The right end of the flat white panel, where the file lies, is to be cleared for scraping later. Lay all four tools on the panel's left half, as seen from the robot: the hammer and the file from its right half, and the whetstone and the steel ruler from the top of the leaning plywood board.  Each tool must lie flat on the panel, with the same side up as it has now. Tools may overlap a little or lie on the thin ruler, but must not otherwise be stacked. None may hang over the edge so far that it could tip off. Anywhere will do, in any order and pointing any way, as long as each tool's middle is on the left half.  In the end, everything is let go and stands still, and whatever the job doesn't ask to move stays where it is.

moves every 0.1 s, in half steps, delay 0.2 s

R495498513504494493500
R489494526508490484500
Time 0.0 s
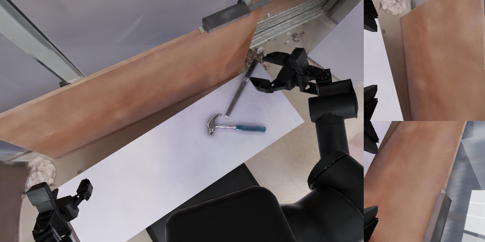C578 R566723349432557546555499583082e609678235 L405723246481582555595500532083e459678150

R477486546514482473500
R468484558515476465500e536476579
R466480568519472463500e536470592
R467486566518472460500
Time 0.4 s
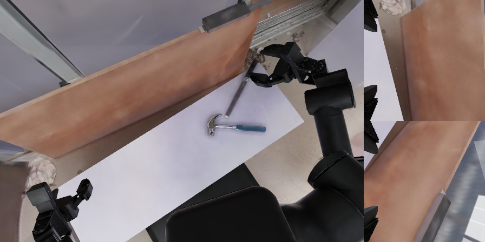C578 R564721356437564544546486587082e613676243 L405723246481582555595500532083e459678150

R464486567518472460500
R464484567518472460500
R466486568518472460500
R464486567518472460500
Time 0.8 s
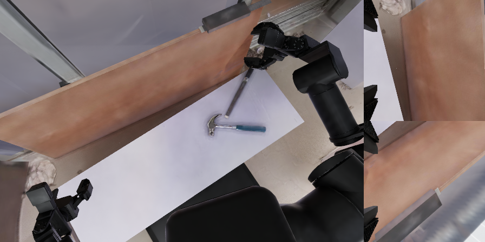C578 R558718370449575542521463591082e617670262 L405723246481582555595500532083e459678150

R464486567518472460500
R466484568518472460500
R469486561516476463500
R475488554514478467500
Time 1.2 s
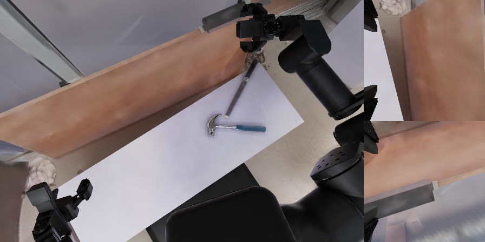C578 R552714385464582545490449585082e615662280 L405723246481582555595500532083e459678150

R480492539510484476500
R486492531507490481500
R493498514503494490500
R494500504
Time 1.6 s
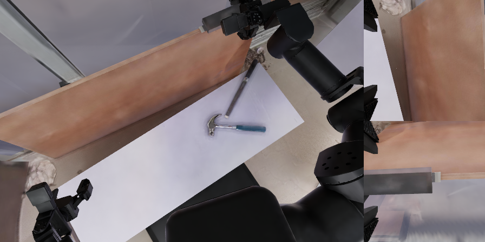C578 R548712395476584549467445577082e609657290 L405723246481582555595500532083e459678150

hold
hold
hold
R500518509496500498490
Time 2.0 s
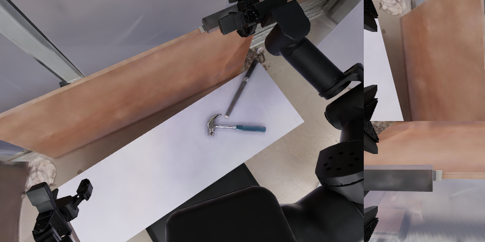C578 R547711396477584549465446576082e607656292 L405723246481582555595500532083e459678150

R502534519495500497490
R502544528493502496492
R503544530495502497495
R501528521
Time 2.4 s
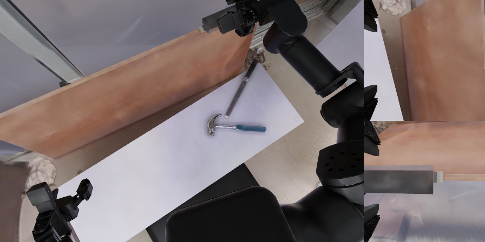C578 R547716398478586547464448578076e604656294 L405723246481582555595500532083e459678150

R502524514
R496524516
R496524512
R497518510
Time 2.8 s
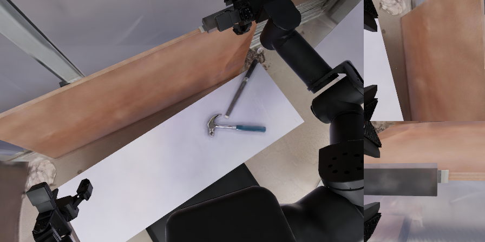C578 R547722403479587545464450579073e599656297 L405723246481582555595500532083e459678150

R497514510
R496512507
R500508504
R498508504
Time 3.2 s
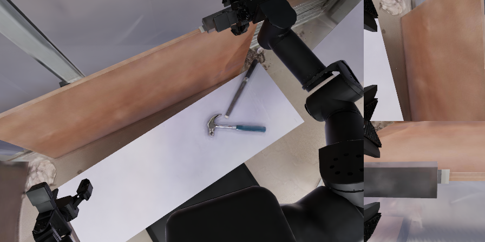C578 R546726404479587545464450579073e595656298 L405723246481582555595500532083e459678150

R496510507
R496510507
R499510506
R500504504
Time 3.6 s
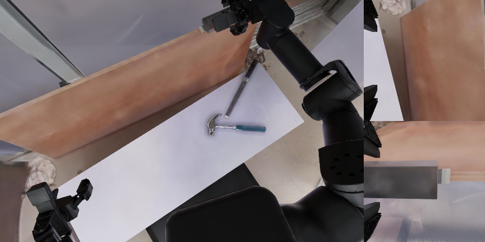C578 R546728405479587545464450579073e593656299 L405723246481582555595500532083e459678150

hold
hold
hold
hold
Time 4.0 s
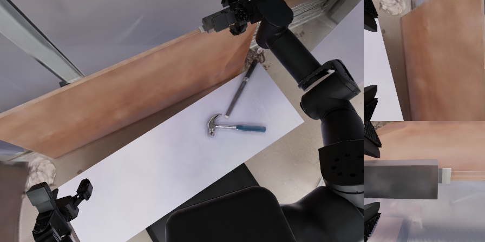C578 R545729406479587545464450579073e592656299 L405723246481582555595500532083e459678150

R500500500498500499460
R500500500498500499460
R500500500500500500460
R500500500500500500460
R500500500500500500460
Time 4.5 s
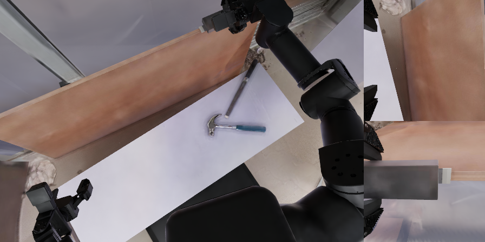C578 R546729406479587545464451579061e592656299 L405723246481582555595500532083e459678150

R500500500500500500460
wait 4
R502482496
R505464491
R504456475
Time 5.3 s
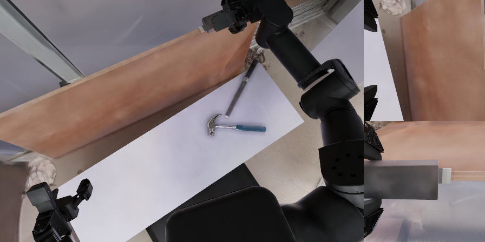C578 R546729405479587544464451579061e593656299 L405723246481582555595500532083e459678150

R500458460
R497478418
R498490389
R486506372500496500490
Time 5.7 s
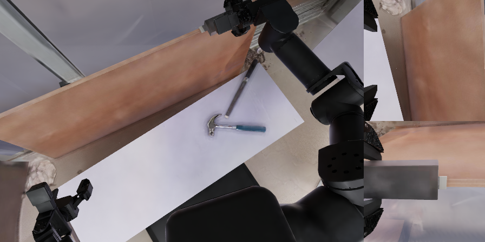C578 R547723398480588544464452580061e601658294 L405723246481582555595500532083e459678150

R473512372500492500490
R460518375498490499490
R459524378496490498490
R450528378495488497490
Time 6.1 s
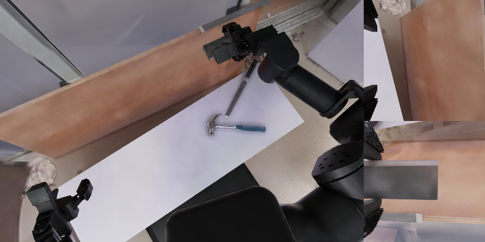C578 R545726372480588543461453579061e613662282 L405723246481582555595500532083e459678150

R449530375495488497490
R448530377495490497490
R451532376495490497490
R449532375494490499490
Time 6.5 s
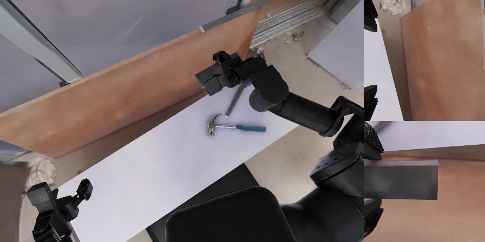C578 R536733348480590538454457578061e615667273 L405723246481582555595500532083e459678150

R451532375494490499490
R450532374494490499490
R450532374495490497490
R451532375493488496490
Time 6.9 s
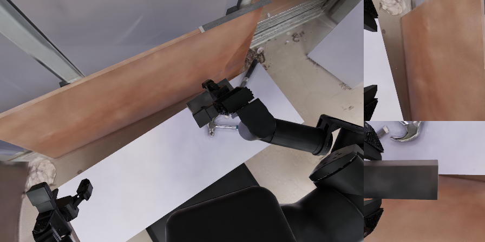C578 R527740323480592533448461577061e612672265 L405723246481582555595500532083e459678150

R451534375492490498490
R453536375494490499490
R454536374493490496490
R456538375493490496490
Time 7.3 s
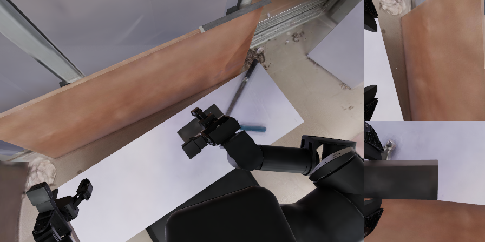C578 R518747298480594528442466574061e606678255 L405723246481582555595500532083e459678150

R455536376493490496490
R458536375494492495490
R456536375493492496490
R457538373493490496490
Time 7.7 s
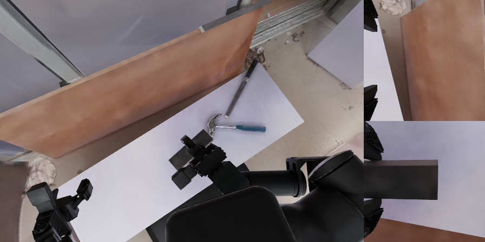C578 R509755273482596523436471571061e598683243 L405723246481582555595500532083e459678150

R459538376494490495490
R463544392493490496490
R469550406495490497490
R482560439e460502486
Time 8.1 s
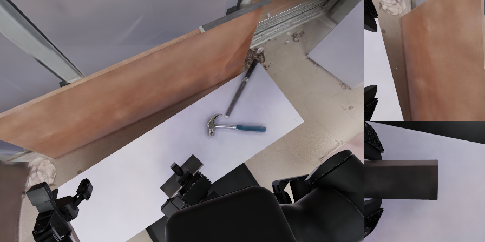C578 R499763248483597517431476568061e588685231 L405723246481582555595500532083e459678150

R485566454e462502496
R493556487
R495544497
R499532502
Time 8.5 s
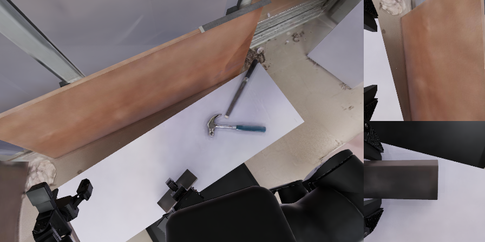C578 R496775236484598514428478566061e580685227 L405723246481582555595500532083e459678150

R499522506
R496508504e490504515
R495500502e492504516
hold
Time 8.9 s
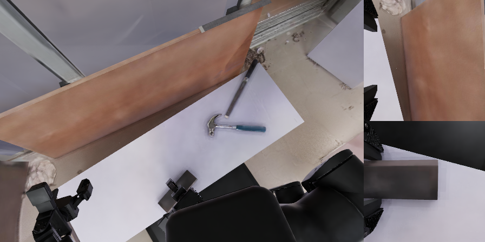C578 R496781236484598515428478566061e578685226 L405723246481582555595500532083e459678150

hold
hold
hold
R501500503500500500514
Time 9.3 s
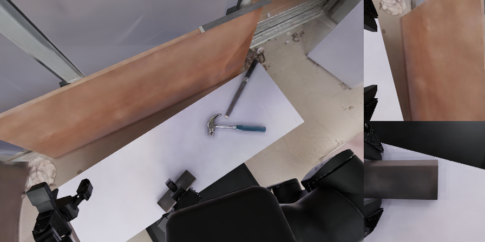C578 R495781236484598515428478566061e577686228 L405723246481582555595500532083e459678150

R501498503500500500514
R501498503500500500511
R497496501500500500506
R501476498e500504522
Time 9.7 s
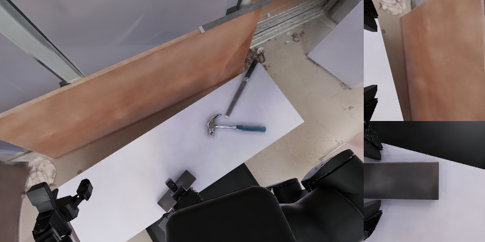C578 R495781236484598515428478566069e578686229 L405723246481582555595500532083e459678150

R501456498e505504530
R506434514498504504500
R520422526496508504500
R551444555491520509500
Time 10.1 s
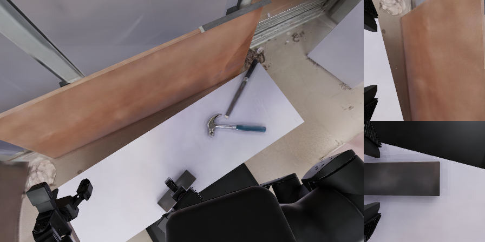C578 R496775237484598515429478567073e580686233 L405723246481582555595500532083e459678150

R569470575487532513500
R587488593486538511500
R584490592487536512500
R585492594487534512500
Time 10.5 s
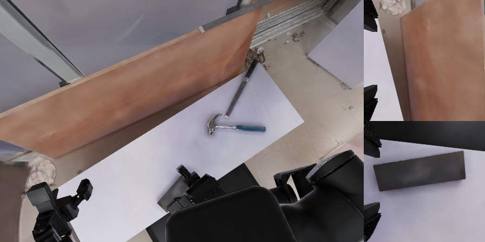C578 R508767248481598510442480579073e594684239 L405723246481582555595500532083e459678150

R587494593487534512500
R589492599487534512500
R592494598488534510500
R592494602490536511500
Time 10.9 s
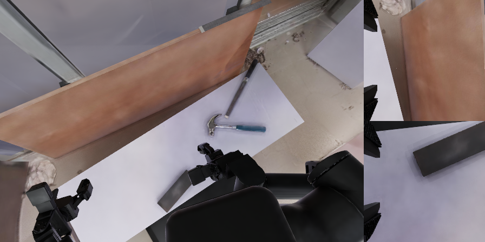C578 R525766266474596505464485592073e612677242 L405723246481582555595500532083e459678150

R592496602488536510500
R595498604489536508500
R596502602489538508500
R580518585490532506500
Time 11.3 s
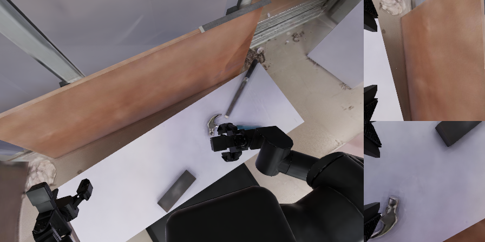C578 R541765284467594502488493599073e623670241 L405723246481582555595500532083e459678150

R560530571493524505500
R528538541495512502500
R507540522
R494524504
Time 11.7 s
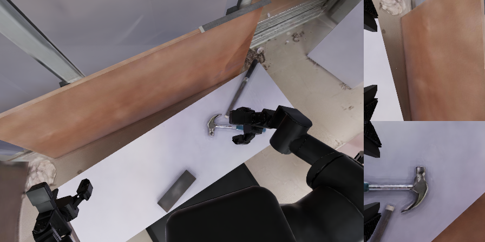C578 R554769300462593503508500600073e624669240 L405723246481582555595500532083e459678150

R498508499
hold
hold
hold
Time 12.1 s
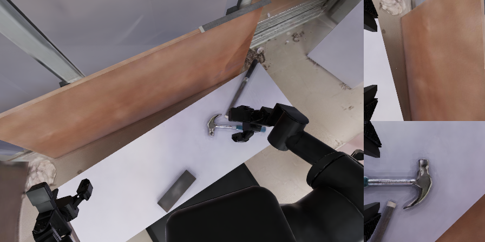C578 R554773302463593503509500600073e622671242 L405723246481582555595500532083e459678150

hold
R495514502500500500469
R489526504500500500469
R485530504499500502474
R487528504500500500488
R490524502
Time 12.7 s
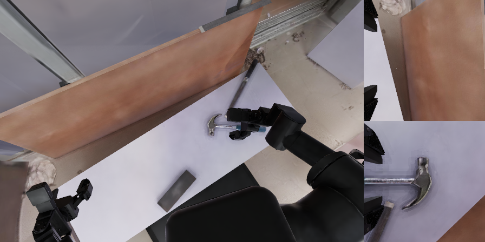C578 R553776302463593503509500600050e620672243 L405723246481582555595500532083e459678150

R491522500
R496514500
R498504499
hold
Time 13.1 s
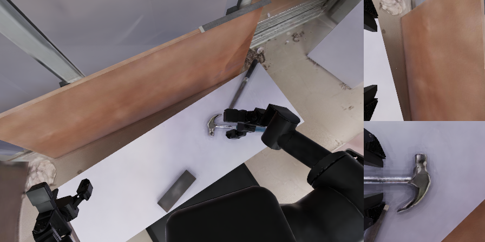C578 R551781303463593503509500600043e617674244 L405723246481582555595500532083e459678150

hold
R498500499500500500460
R498500499500500500460
R500500500499500502467
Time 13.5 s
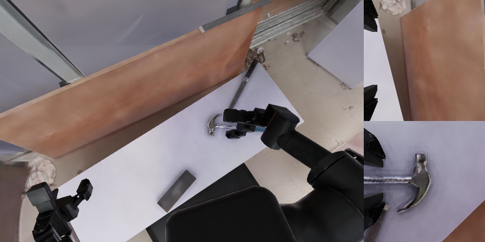C578 R551781303463593503509500600039e616674244 L405723246481582555595500532083e459678150

R499502497499500502485
R502502496500502500491
R502502496500502500491
R502502496498500499490
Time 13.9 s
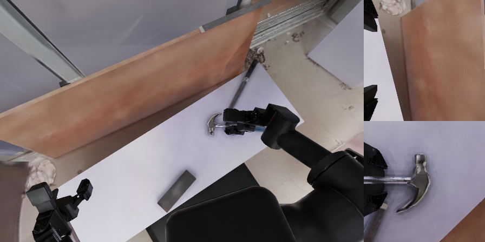C578 R551781303462593503509500600011e616674244 L405723246481582555595500532083e459678150

hold
hold
hold
hold
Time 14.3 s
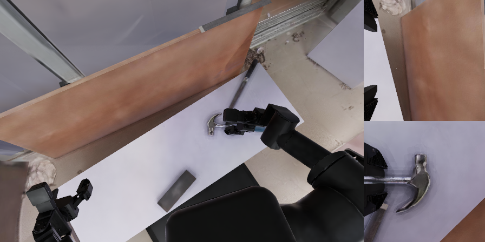C578 R551781303462593503509500600011e616674244 L405723246481582555595500532083e459678150

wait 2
R501476498
R501450498
R469424500504494502491
R439410501505488503491
R392438483504478506491
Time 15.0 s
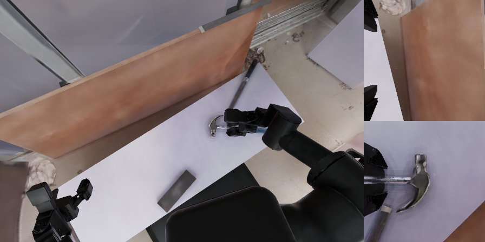C578 R551776301464593501509502600011e618673244 L405723246481582555595500532083e459678150

R363468473502470505491
R351484467500468504491
R352490470503468504491
R355492472503468504491
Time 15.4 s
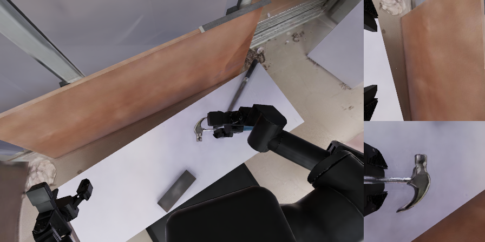C578 R532767296464593496492502600011e612676249 L405723246481582555595500532083e459678150

R356492470501468503491
R357492472502468501491
R357490472504468502491
R357490472503468504491
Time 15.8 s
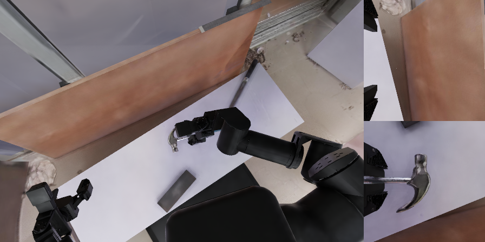C578 R504767289465593487470502595011e594682258 L405723246481582555595500532083e459678150

R358492471501468503491
R369500476502468501491
R378506479502468501491e379468540
R412530487502480501491e401468528
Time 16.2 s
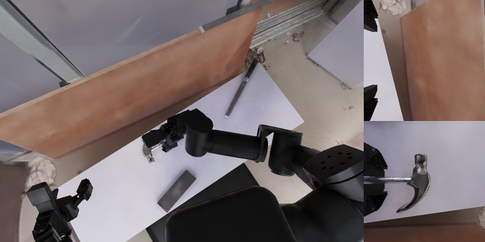C578 R476766281468593480449502586011e570682265 L405723246481582555595500532083e459678150

R437550500504490500491
R474556503
R490548502
R495534509
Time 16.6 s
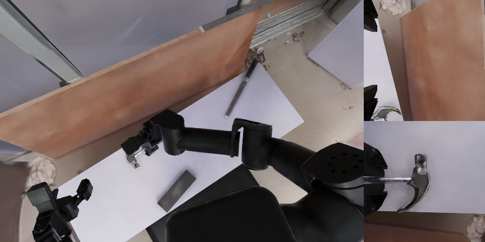C578 R460774278471593476438501579011e551677269 L405723246481582555595500532083e459678150

R495520511
R492504507
R495500506
R496500503
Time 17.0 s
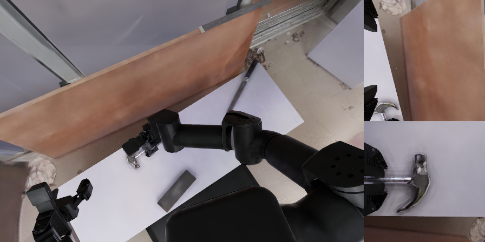C578 R459781278471593476439502579011e545673272 L405723246481582555595500532083e459678150

hold
hold
hold
hold
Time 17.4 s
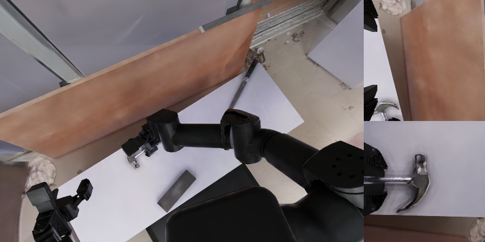C578 R459781278471593476438501579011e545672273 L405723246481582555595500532083e459678150

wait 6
R496498503501500503533
R496498503501500503533
R497496501500500500527
R495494497499500502512
R494470499
R496448500
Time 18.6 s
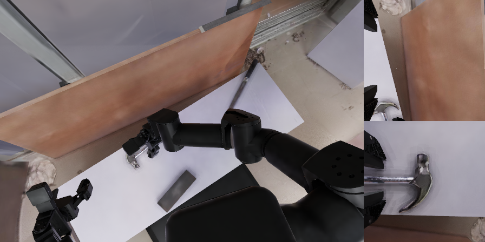C578 R460781278471593476438501579040e546673274 L405723246481582555595500532083e459678150

R512428513502498501500e552492549
R530416524504494500500e563486561
R567442554510490498500
R586470561511488496500
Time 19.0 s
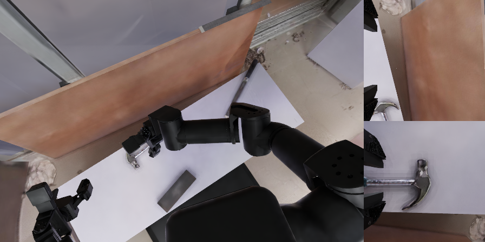C578 R463771280473593477438502579042e553672279 L405723246481582555595500532083e459678150

R603490570511488492500
R599490570510488494500
R600490573510488494500
R603492572510488494500
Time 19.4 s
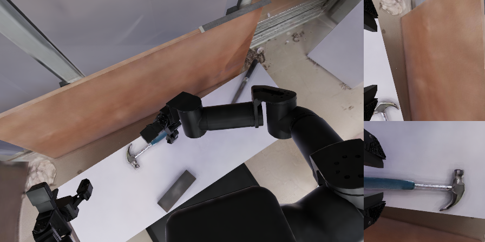C578 R483766294479596482433500574042e570668290 L405723246481582555595500532083e459678150

R601492571510488494500
R603494572510488494500e572474512
R601494571510488494500e569474506
R603494570510490494500
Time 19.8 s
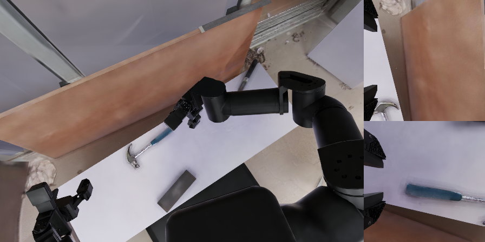C578 R506766310487598487426499568042e585662296 L405723246481582555595500532083e459678150

R603494572510490494500
R602494574510490494500
R604494577511490492500
R606494578513490493500
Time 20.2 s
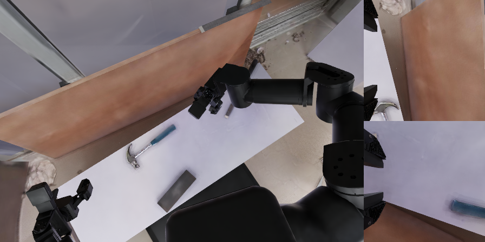C578 R528765324493600493421499562042e598655298 L405723246481582555595500532083e459678150

R607496577513488493500
R610496576511490492500e534480495
R607498577511490492500e525486495
R605500576511490492500
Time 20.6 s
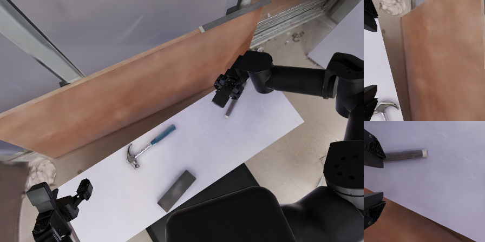C578 R551764340499600501416499555042e607648298 L405723246481582555595500532083e459678150

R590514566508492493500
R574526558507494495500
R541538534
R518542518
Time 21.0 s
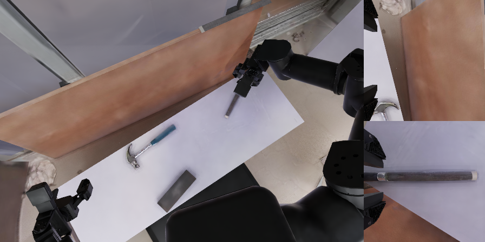C578 R571766354505600508413500549042e609647298 L405723246481582555595500532083e459678150

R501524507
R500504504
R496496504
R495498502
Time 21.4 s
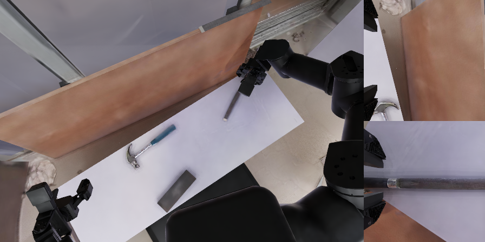C578 R576773357506599509412501548042e604650299 L405723246481582555595500532083e459678150

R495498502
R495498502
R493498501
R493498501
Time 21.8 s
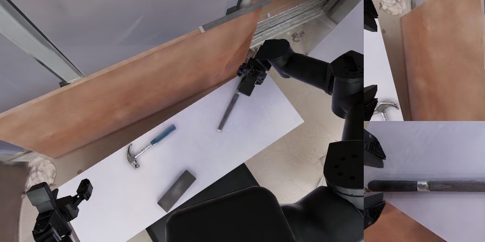C578 R576773357506599509412501548042e604650299 L405723246481582555595500532083e459678150

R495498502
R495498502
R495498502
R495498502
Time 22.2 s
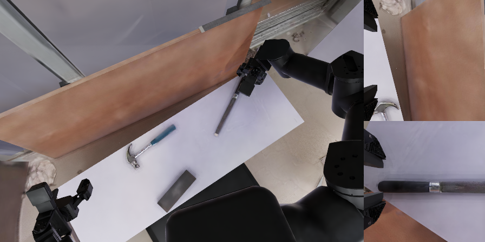C578 R576773357506599509412501548042e604650299 L405723246481582555595500532083e459678150

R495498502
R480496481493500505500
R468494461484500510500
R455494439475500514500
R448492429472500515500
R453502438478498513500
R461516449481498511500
